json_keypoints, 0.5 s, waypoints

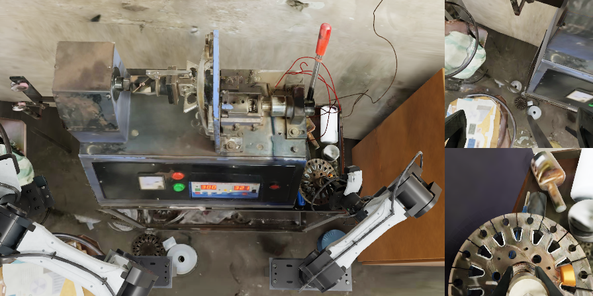R 281 -330 -198, 70 48 -53, 31 -87 -38, 16. L 169 419 282, 53 18 -83, 34 -94 2, 84. Camera 6 -4 1342, 24 0 -97, 2 -100 0
{"right": {"points": [197.4, -387.6, -134.6, 275.6, -313.8, -191.0, 286.9, -345.4, -204.8]}, "left": {"points": [105.5, 397.8, 382.0, 186.7, 370.4, 283.3, 151.6, 467.8, 281.7]}}

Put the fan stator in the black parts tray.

{"right": {"points": [205.1, -383.6, -135.0, 290.3, -312.8, -182.3, 297.8, -329.7, -189.9]}, "left": {"points": [105.6, 397.8, 382.0, 186.9, 370.0, 283.3, 151.6, 468.1, 281.7]}}
